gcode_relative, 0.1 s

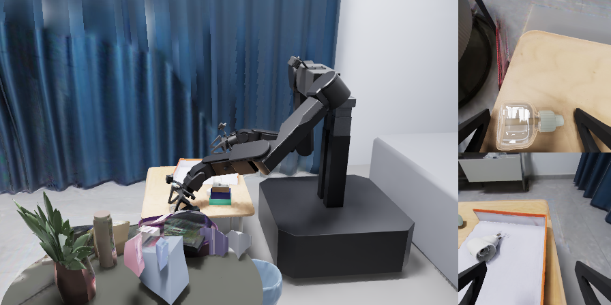R 435 -232 107, 92 0 -39, -2 -100 -3, 99. L 629 208 19, 63 17 -76, 25 -97 -1, 97. Camera 575 1781 824, -10 -93 -34, -99 11 0

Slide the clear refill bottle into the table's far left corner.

T2 G91 G1 X0.0 Y0.0 Z0.0 A0.0 B0.0 C0.0 S90.7
